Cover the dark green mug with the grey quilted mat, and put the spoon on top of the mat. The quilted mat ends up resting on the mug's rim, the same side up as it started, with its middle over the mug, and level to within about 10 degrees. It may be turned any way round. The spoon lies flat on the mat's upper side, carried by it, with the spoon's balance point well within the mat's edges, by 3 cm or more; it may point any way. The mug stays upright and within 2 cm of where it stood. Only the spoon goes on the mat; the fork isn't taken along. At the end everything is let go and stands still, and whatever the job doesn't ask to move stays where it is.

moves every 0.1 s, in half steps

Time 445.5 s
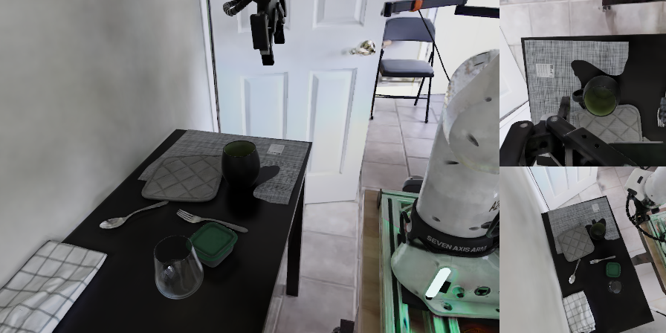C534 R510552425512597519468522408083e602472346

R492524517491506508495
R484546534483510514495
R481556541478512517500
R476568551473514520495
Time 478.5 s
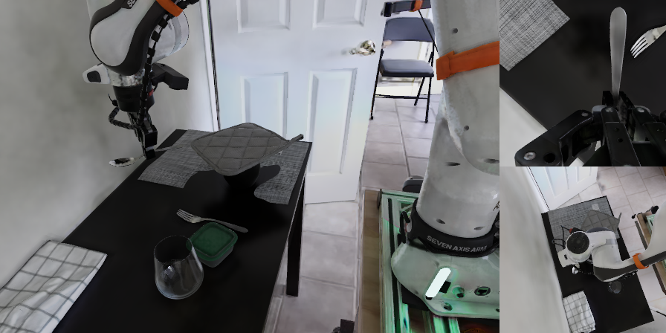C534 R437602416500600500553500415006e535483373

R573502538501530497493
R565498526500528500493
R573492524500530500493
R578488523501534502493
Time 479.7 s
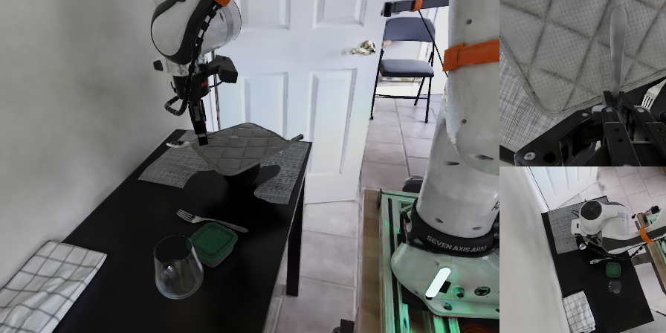C534 R468603433506600499515498401006e547477374

R586492529504538502493
R569490521504530502493
R569492521506528501493
R565492519506528501493
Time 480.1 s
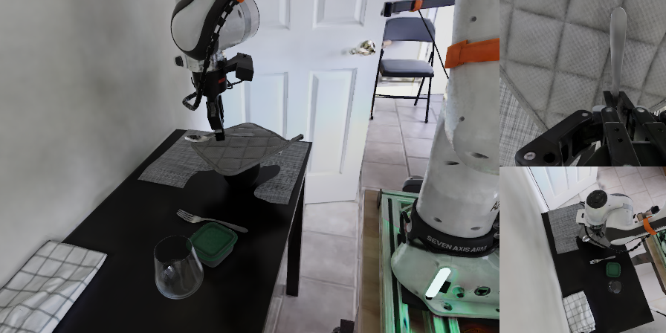C534 R478603438507600498501498400006e551475374

R564494520506528501493
R559494521506524501493
R550500517506520501493
R539504512506516501493
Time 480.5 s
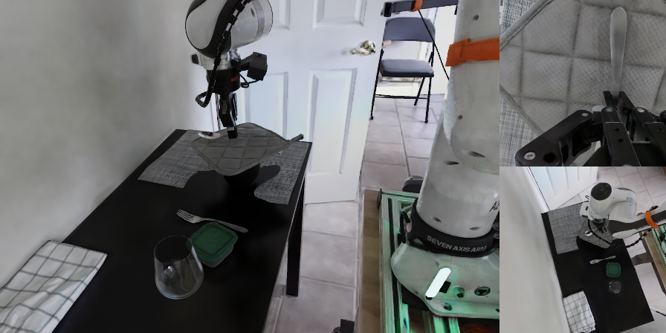C534 R484604441507600497491498400006e554474374

R532508508507514500493
R524506503507512500493
R517508503506508501493
R511510502506506501493
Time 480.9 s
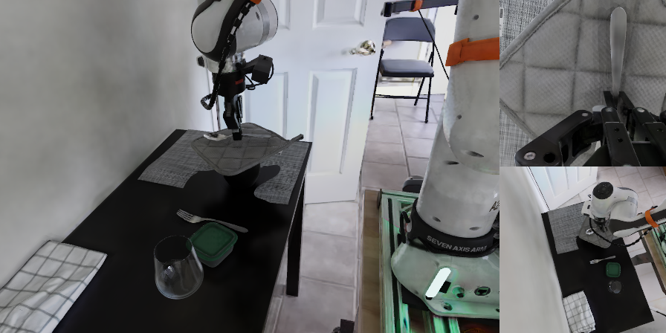C534 R487606442507600497487498401006e554474374

R509512503506504501493
R507516503506504501493
R507514503506504501493
R505512504506504501493
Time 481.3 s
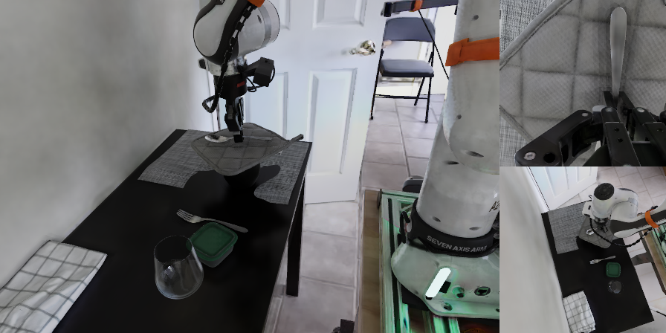C534 R488607441507600497487498401006e554474375

R503508505506504501493
R503506505504504499493
R503504505504504499493
R503504505504504499493
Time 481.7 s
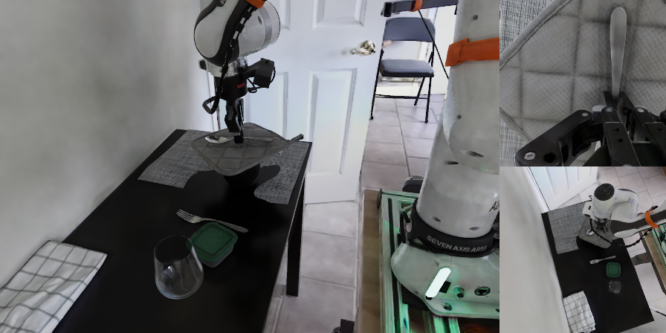C534 R488608442507600498486499401006e554474375

R503504505
R502502503
hold
hold
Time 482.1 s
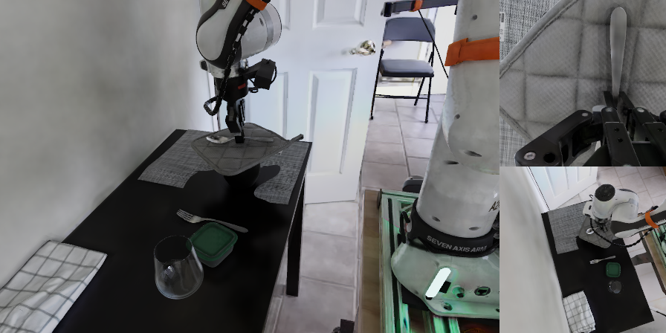C534 R489608442507600499485500401006e554474375

R499498498500500500523
R500498500500500500523
R500496500500500500523
R500494500500500500515
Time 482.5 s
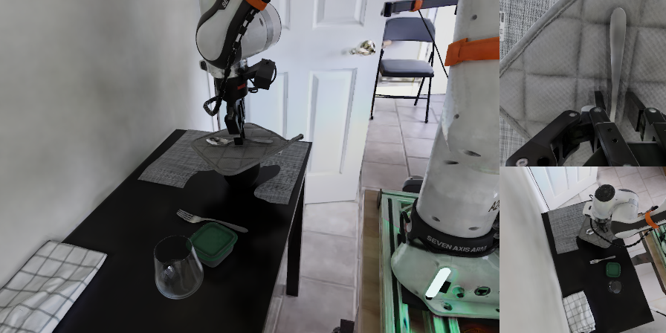C534 R489608442507600499485500401027e554474375

R501464497500500500512
R501434494500500500506
R508404487498500501525
R518382476497500499520
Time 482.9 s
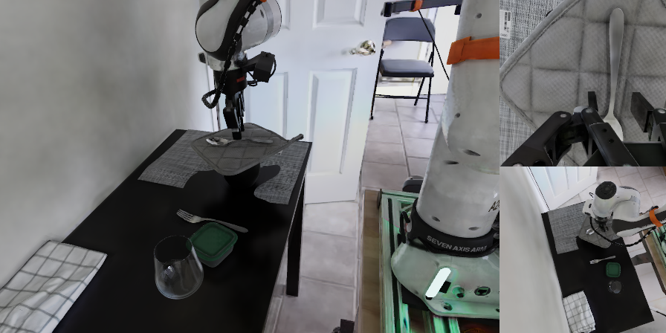C534 R488602443507600500485501401040e558473373

R530368466497500499540
R538364456497500499539
R532400462497500499530
R525440469497500499521
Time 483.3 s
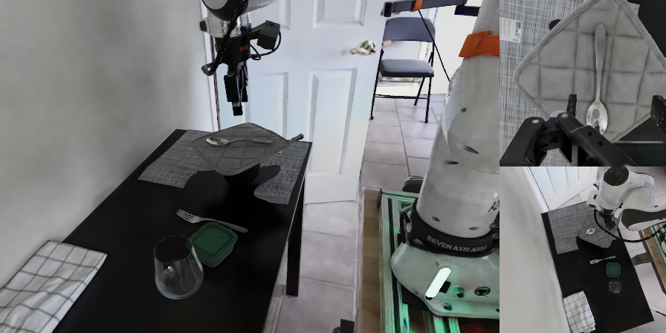C534 R491586440506600501485502401070e568470367

R520476475496500498512
R516496480
R511502483
R509498485
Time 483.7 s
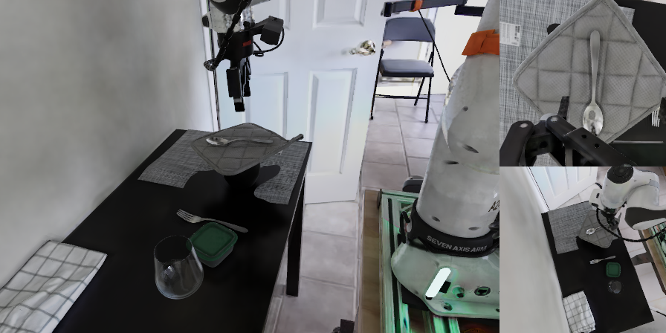C534 R492584438506600501485501401083e571469365

R505496489
R503494493
R499494496
R498494497
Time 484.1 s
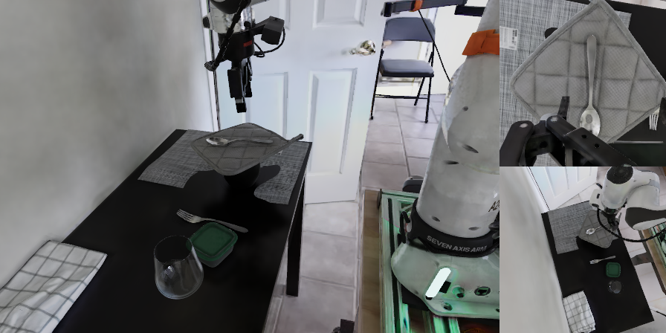C534 R493584437507600499485500401083e571469365

R496494498
R497496499
hold
hold
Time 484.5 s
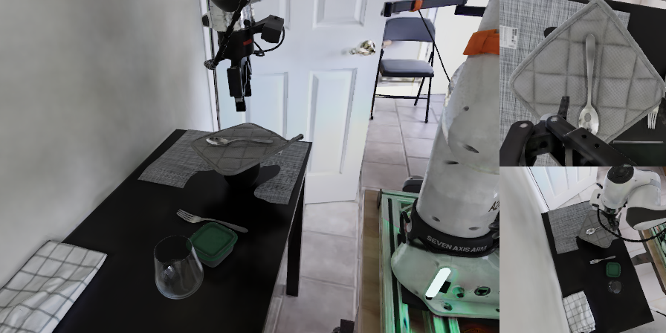C534 R493583437507600499485500401083e571469365

hold
hold
hold
hold
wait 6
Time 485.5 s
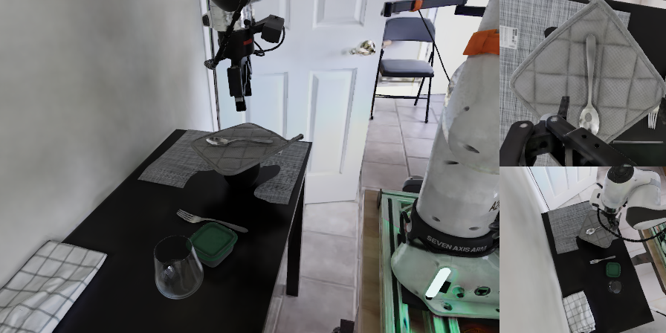C534 R493583437507600499485500401083e571469365

hold
hold
hold
hold
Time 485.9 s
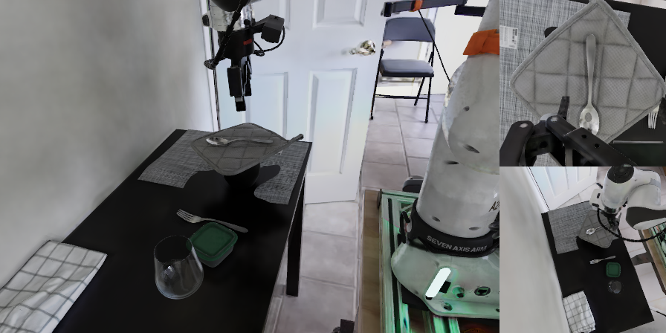C534 R493583437507600499485500401083e571469365

done
